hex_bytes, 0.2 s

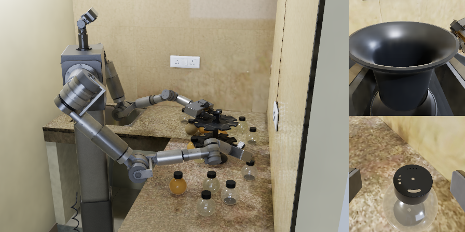R 346 801 1632, 64 50 59, 68 0 -74, 65. L 221 684 1868, 74 16 -66, -67 1 -75, 38. Camera 933, 0 34 94, 100 0 0

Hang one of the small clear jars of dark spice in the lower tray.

7FF7FC8098008008002D9800800800800800800920
